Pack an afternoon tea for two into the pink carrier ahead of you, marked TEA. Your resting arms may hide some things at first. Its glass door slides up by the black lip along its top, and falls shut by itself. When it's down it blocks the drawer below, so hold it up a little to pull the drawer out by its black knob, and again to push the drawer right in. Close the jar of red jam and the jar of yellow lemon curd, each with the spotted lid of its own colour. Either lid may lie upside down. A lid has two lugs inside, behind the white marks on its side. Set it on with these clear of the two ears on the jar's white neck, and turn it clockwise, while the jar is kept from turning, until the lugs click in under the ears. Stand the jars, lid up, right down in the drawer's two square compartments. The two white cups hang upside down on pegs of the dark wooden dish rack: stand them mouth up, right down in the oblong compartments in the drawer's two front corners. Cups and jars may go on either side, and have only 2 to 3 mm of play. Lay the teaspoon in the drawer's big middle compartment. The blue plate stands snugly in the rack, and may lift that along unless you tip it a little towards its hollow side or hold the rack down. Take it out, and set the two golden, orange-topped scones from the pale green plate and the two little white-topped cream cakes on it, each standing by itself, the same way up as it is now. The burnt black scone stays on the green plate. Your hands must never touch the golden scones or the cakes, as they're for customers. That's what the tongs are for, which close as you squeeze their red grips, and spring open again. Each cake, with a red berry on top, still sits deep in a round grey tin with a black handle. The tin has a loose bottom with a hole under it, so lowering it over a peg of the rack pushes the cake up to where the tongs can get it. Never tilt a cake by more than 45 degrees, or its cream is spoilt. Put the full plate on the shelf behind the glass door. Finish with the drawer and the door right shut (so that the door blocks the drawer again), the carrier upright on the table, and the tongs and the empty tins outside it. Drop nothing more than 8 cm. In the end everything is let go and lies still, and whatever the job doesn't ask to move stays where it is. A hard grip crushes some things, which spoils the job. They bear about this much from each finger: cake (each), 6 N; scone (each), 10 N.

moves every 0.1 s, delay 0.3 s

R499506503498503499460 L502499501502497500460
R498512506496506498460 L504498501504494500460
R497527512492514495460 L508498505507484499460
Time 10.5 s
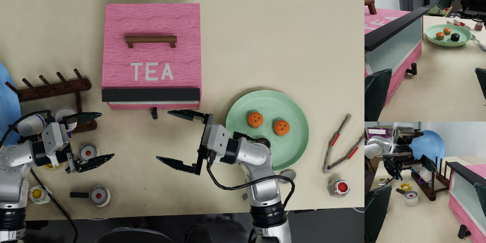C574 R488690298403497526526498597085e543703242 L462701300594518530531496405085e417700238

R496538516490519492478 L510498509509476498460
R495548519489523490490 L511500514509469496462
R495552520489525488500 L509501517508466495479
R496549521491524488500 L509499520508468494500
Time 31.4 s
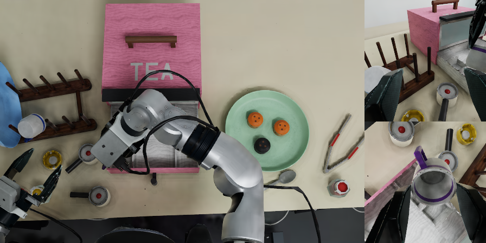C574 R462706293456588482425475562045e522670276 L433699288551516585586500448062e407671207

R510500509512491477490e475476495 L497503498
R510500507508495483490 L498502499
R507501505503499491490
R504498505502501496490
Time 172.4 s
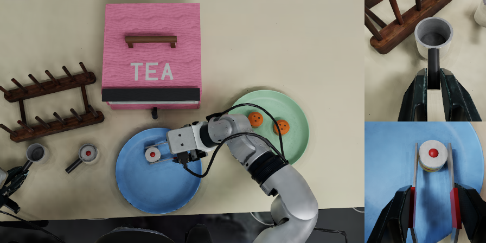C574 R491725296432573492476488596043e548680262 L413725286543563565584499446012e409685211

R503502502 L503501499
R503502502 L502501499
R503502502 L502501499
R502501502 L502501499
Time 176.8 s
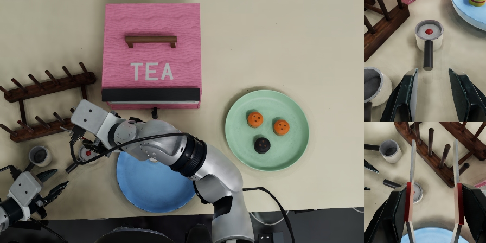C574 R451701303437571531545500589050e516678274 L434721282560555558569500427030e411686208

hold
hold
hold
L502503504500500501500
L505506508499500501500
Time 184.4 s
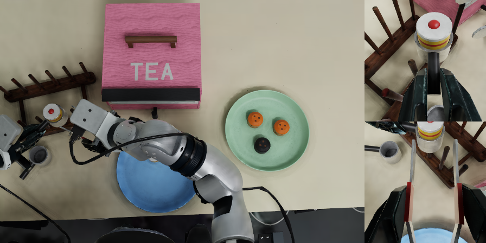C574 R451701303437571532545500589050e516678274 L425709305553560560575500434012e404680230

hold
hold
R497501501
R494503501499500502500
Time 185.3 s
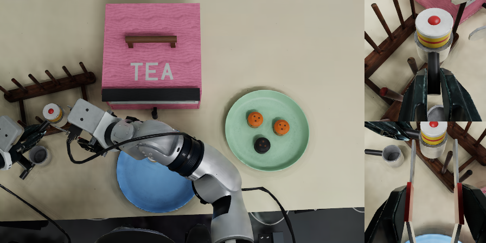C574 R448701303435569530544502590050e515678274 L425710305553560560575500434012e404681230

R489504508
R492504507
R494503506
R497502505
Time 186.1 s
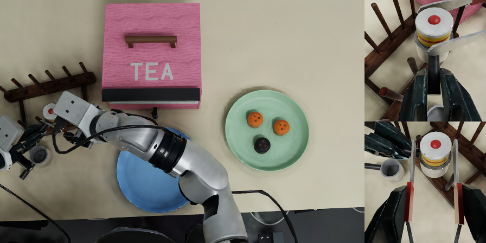C574 R440703307433568529543504590050e509675274 L425710305553560560575500434012e404681230

R501500501500500500494
R500500501500500500495
R501500501500500500495
R501500501501501500505
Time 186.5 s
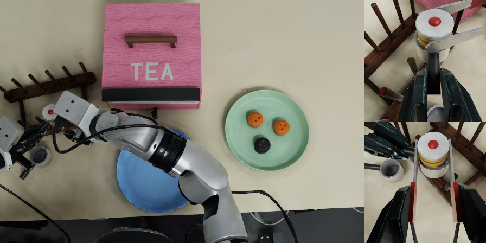C574 R440704307433568529543504590043e509675274 L425710305553560560575500434012e404681230

hold
hold
hold
hold
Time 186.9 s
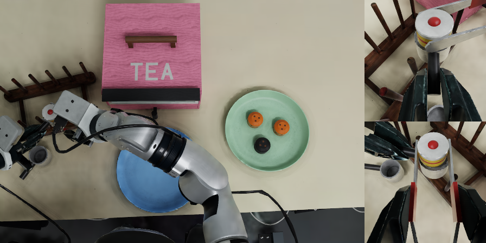C574 R440703307432568529543504590043e509675274 L425710305553560560575500434012e404681230

R500496500
R500492500
R504484497499499501500
R509479494499497502500
R522484486498495504500
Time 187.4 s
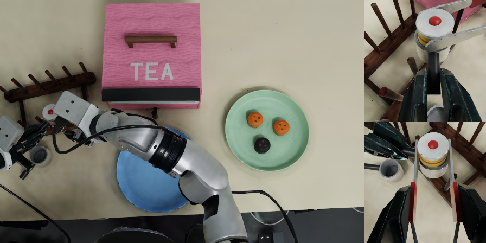C574 R440703307433568529543504590043e509675274 L425710305553560560575500434012e404681230

R532491479497493505500
R542502473497492506500
R546507471498492506500
R546511468500492505500
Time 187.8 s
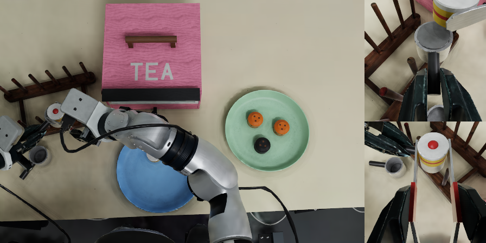C574 R446699305431567527541507591043e516675274 L425710305553560560575500434012e404681230

R545511467501493504500
R545512468502494502500
R544512469503495501500
R540513471505495499500
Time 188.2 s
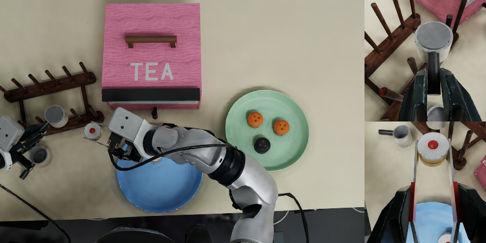C574 R463703298427565521537511592043e532683270 L425710305553560560575500434012e404681230

R538514474506495497500
R524515482506496497500
R513516489505497498500
R500520496503498500500
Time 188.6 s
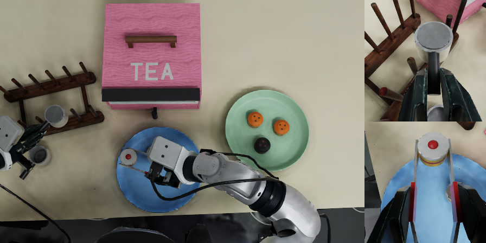C574 R483711285428567519533509594043e551686256 L425710305553560560575500434012e404681230

R497526499
R495527501
R498528501
R500523500
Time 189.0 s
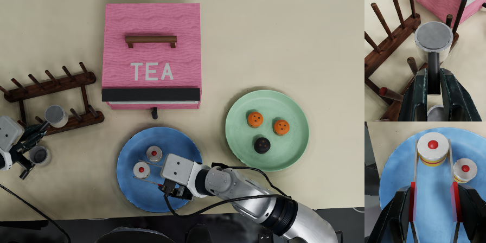C574 R487716281429568520530503595043e557685248 L425710305553560560575500434012e404681230

R500517499
R500510499
R500505498
R500503498
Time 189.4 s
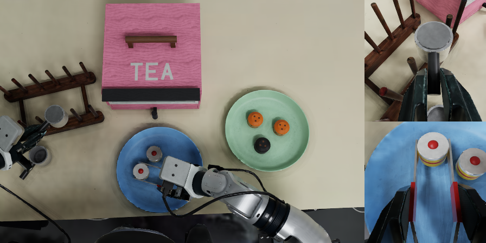C574 R486725282429568520530503595043e556689247 L425710305553560560575500434012e404681230

R500502497
R500502497
R500502497
R499502498
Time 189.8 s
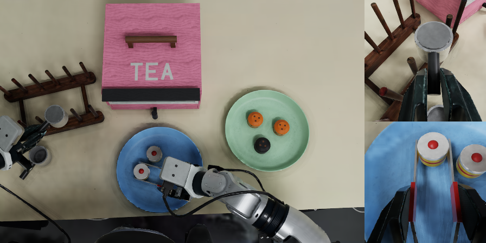C574 R486727282429568521530502595043e555689246 L425710305553560560575500434012e404681230

hold
hold
hold
hold
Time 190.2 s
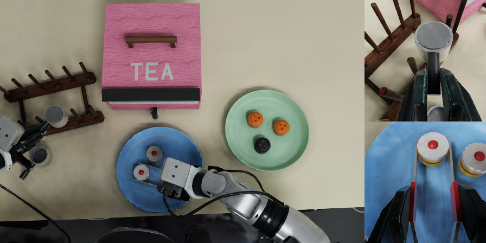C574 R486727281429568520530503595043e555689246 L425710305553560560575500434012e404681230

hold
L499500499
L498500498
L496500496
L494500495
L495500496
L495500496
L493500496
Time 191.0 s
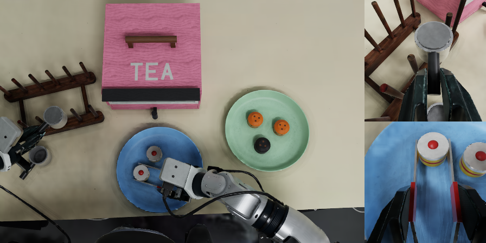C574 R486727281429568520530503595043e555690246 L425710305553560560575500434012e404681229

L493500496
L494500497
L494500498
L495499499
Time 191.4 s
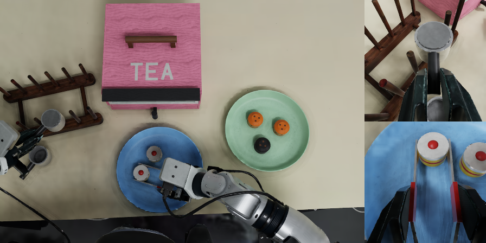C574 R486727281429568520530503595043e555690246 L423710303553560560575500434012e404680228

L496500500
L497500500
L497500500
L497500500
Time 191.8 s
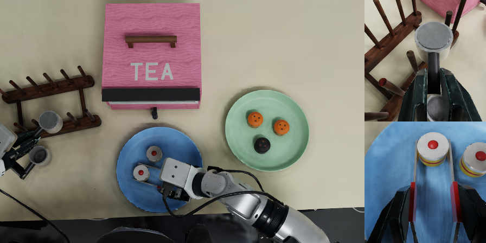C574 R486727281429568520530503595043e555690246 L422710302553560560575500434012e404680227

L498500500
L498500500
hold
hold
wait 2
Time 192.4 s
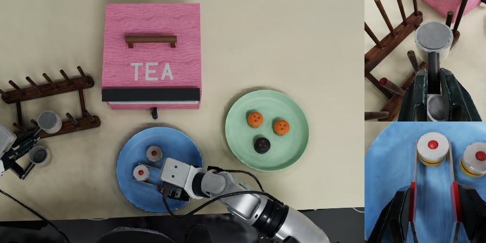C574 R486727281429568520530503595043e555690246 L422710302553560560575500434012e404680227

R500501500 L501496501
R500502500 L501493502
L503484502
L505476503
R500501500500500500514 L506470502
L505469501
R500500500500500500496 L510474495501502498490
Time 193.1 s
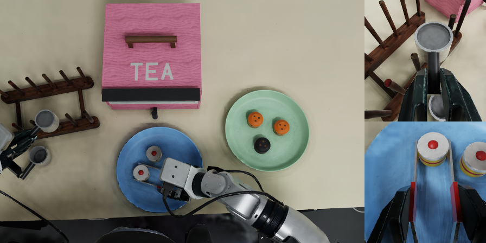C574 R486728281429568520530503595043e555690246 L421709302551561560576500435012e404679227

R500500500500500500491 L515481490501504498490
R501496500500500500495 L525496481501507497490
R501491500 L532508477502508497490
R501481500 L536521476502508498490
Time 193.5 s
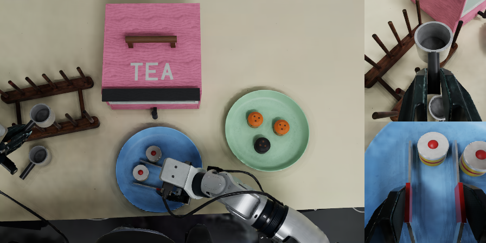C574 R486728281429567520530503595053e555690246 L422699303551561561576501435012e403675228

R499471500 L535528480502507500490
R502468502500501499500 L530533486501506502490
R505469503500503499500 L527537489500504502490
R519478512500510497500 L519536493500503502490
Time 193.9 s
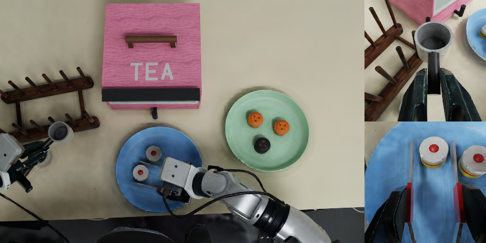C574 R486724281429568519529503596050e556688247 L432703293558558557571498429012e405679221

R531485519499515495500 L513536495
R546492527499523494500 L507533497
R556495531498527494500 L504533499
R564496532499530495500 L503525499
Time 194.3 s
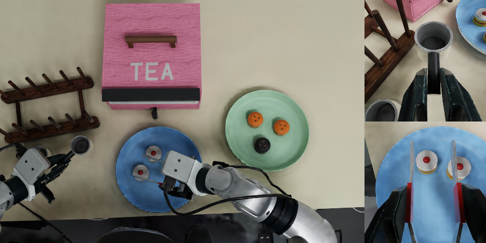C574 R490715283432569524536503593050e557685248 L439715290559559555569500427012e407685217

R566493531500530495500 L504519498
R568492527499531497500 L504510498
R569490525500531498500 L505504499
R571492521500531500500 L504501499
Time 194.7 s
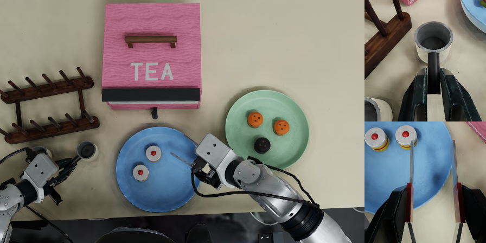C574 R510715292449576540563502577050e562679242 L439725290559560555568500427012e409689217

R572491519501531500500 L504500499
R569496514501531501500 L504500499
R566501510500530501500e501503488 L505500499
R551503506500523501500 L504500499
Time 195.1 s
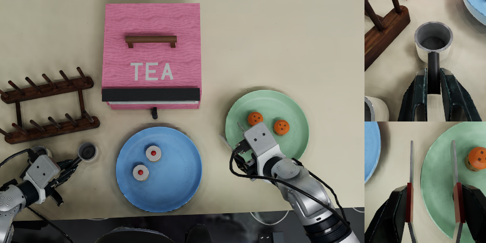C574 R535715297469579552587502549050e565675234 L439727289559560555568500427012e409689217

R538504504500517500500 L503499500
R523502502500509498500 L502499500
R512499502501505499500
R507496502
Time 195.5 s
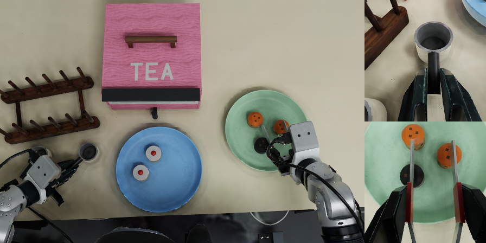C574 R554717298484580558598504520050e566676229 L440727289559560554568500426012e409689217

R505496502
R504496502
R504496502
R503497502
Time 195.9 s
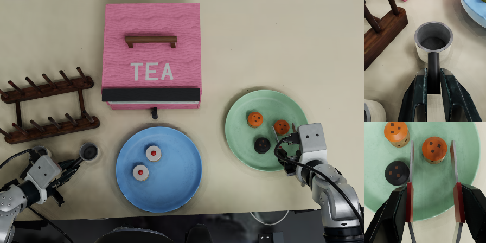C574 R557719298488581558599504515050e566676229 L440727289559560554568500426012e409689217

R503498501
R502498501
hold
hold
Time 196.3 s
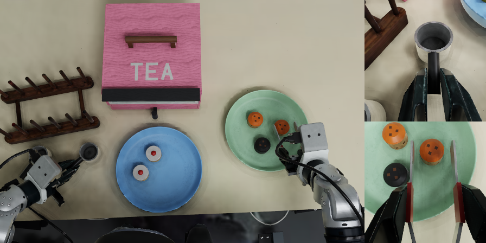C574 R558718299489580559599504514050e566676229 L440727289559560554568500426012e409689217

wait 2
R499504501499498499500
R499508502499497499500
R500515503499495499500
R500518504500495499500
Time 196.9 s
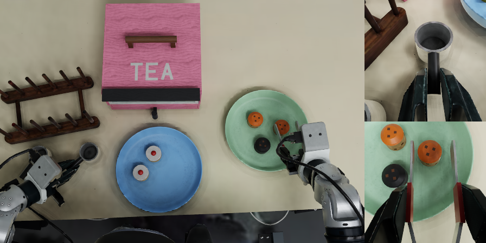C574 R559718299489580559599503514050e566676229 L440727289559560554568500426012e409689217

R499518504500495499500
R498516503500495499500
R499511501499497499500
R499508500
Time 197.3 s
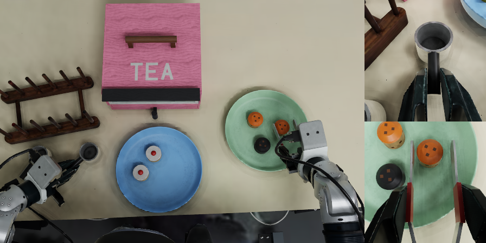C574 R559721300488580559598502518050e565676230 L440727289559560554568500426012e409689217

R498505500500499500488
R498503500500499500488
R498502499500499500492
R498503498499499500495
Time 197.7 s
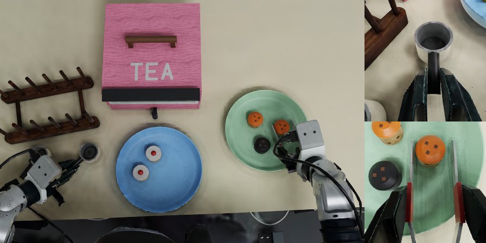C574 R559724301487580558598501521048e565678231 L440727289559560554568500426012e409689217

R498502499499499500495
R499502499499499500495
R499502499499500501505
R500502499
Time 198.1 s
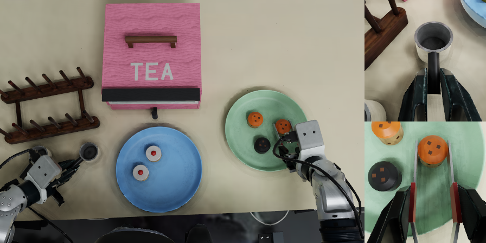C574 R559724301487580558598500522043e565678231 L440727289559560554567500426012e409689217

hold
hold
hold
R500496499 L500500500500500500520
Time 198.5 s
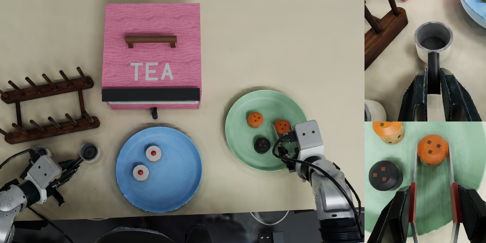C574 R558725301486580558597501522043e565678231 L440727289559560554567500426012e409689217

R500491499 L500500500500500500520
R499480500 L500500500500500500514
R499469502
R494466501502497500500 L497498497
R488467500501495500500 L495495494
R471475495500487501500 L492487491501501499500
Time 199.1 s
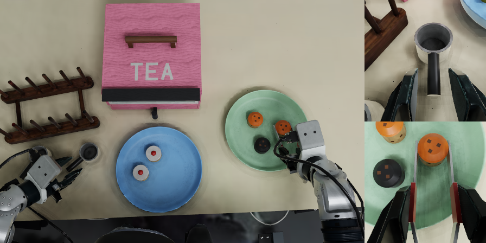C574 R558722300486581556598502522043e565676231 L440727289559560554567500426030e409689217

R458483489499481502500 L490481490502501497500
R445492482499475503500 L499469501508503491500
R438495479499472504500 L509460512513505486500
R436498474500471504500 L520452522518507480500
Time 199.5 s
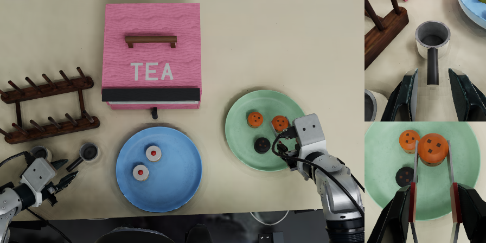C574 R555713300483581556596501527043e566671232 L438725288559560554567500426030e409688215

R436499471500471505500 L524451525519508477500
R436500467500471506500 L521461520516507481500
R437500466500471507500 L515474512510506486500
R441501463500472507500 L507489504504503492500
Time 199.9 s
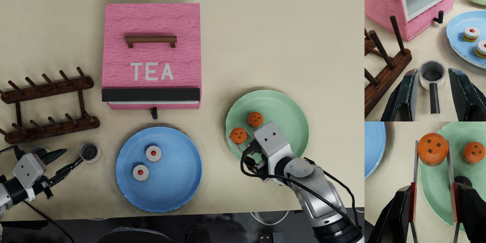C574 R532711293461581544580506559043e566671233 L442709292573537558562501421030e409689217

R445501462501473507500 L503497501501501496500
R455505468502479506500
R464509476502484504500
R476517488501491502500
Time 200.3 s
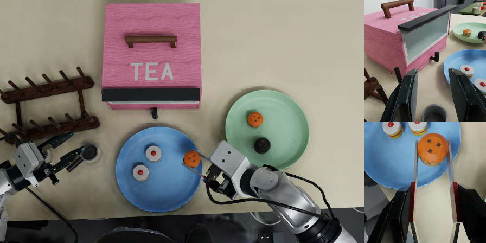C574 R510711282442576528555511583043e565675237 L448700297581518556557502418030e411693222

R484523496501496501500
R492528500
R496528501
R498522501
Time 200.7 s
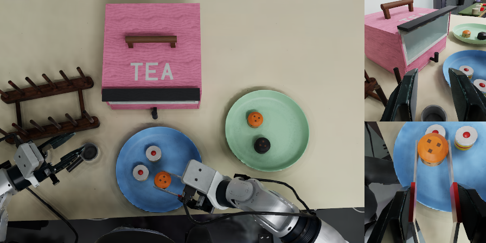C574 R498713275434573518539513591043e562680240 L448700296581518556557502418030e411694222

R497515500
R497507500
R497502499
R497500498
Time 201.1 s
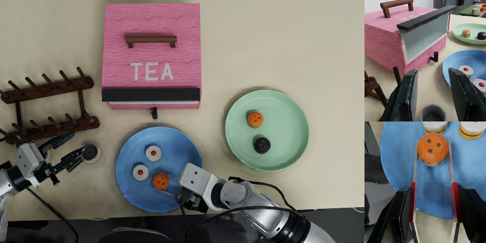C574 R497724275435573519539512591043e561685239 L448700296581517556557501418030e411694222

R497499498
R497499498
R497499498
R497500499
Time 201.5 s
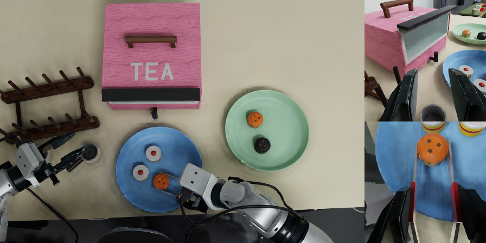C574 R497725275435573519539512591043e561686238 L448700296581517556557501418030e411694222

R498500499
hold
hold
hold
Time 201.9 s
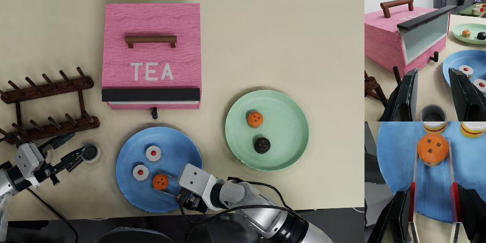C574 R497725275434573519539512591043e561686238 L448700296581517556557501418030e411694222

hold
R500501500499500499500
R500502500497500498500
R500502500497500498500
R500502500
R500502500499501499514
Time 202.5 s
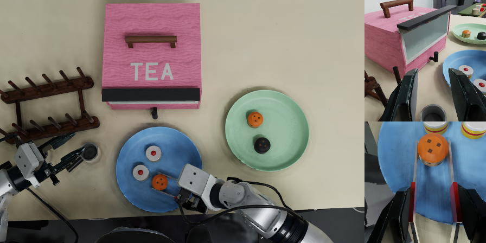C574 R496725275434573518538512592043e561686238 L448700296581517556557501418030e411694222

R500500501500501500505
R500500500
R500500500500500500494
hold
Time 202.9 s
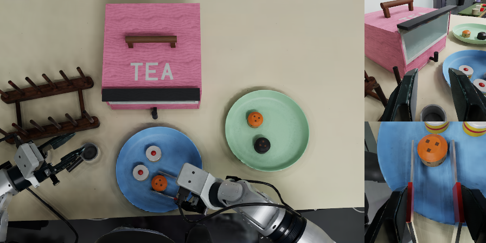C574 R496726275435574516538513591051e560686240 L448700296581517556557501418030e411694222

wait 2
R500500501500500500506
hold
R500495500
R500491500
R500479500
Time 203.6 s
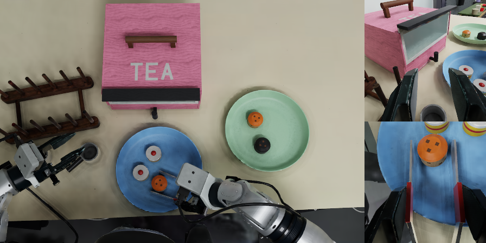C574 R496726275435574516538513591050e560686240 L448700296581517556557501418030e411694222

R500471500
R504469502500502499500
R509471505499505498500
R523480517498514496500
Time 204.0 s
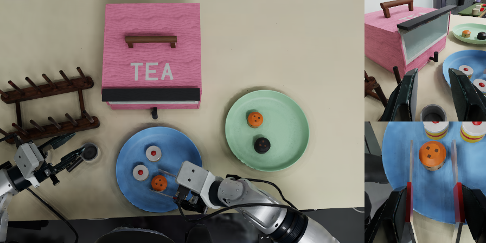C574 R496721275435574517538513591050e560685241 L448700296581517556557501418030e411694222

R535487527497522495500
R550494538497530493500e511475491
R557496543497534493500e510474492
R561497546499537494500
